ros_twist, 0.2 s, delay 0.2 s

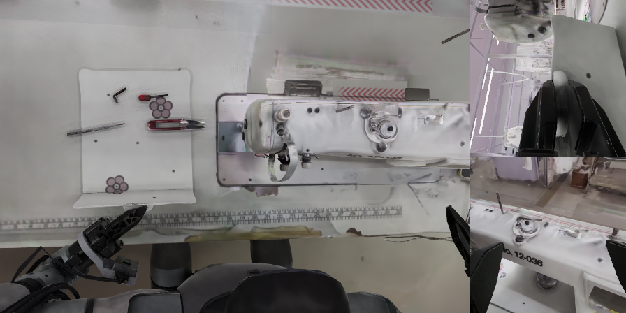R 170 -272 308, 87 40 -28, 41 -91 -3, 82. L 116 167 70, 64 -77 1, 3 1 -100, 9. Camera 207 118 752, 1 -15 -99, 5 -99 15

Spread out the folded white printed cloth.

right_twist: {linear: {x: 0.000, y: 0.000, z: 0.000}, angular: {x: 0.00, y: 0.00, z: 0.00}}
right_gripper: {position: 0.082}
left_twist: {linear: {x: -0.075, y: 0.057, z: 0.089}, angular: {x: -0.02, y: 0.67, z: -0.02}}
left_gripper: {position: 0.024}
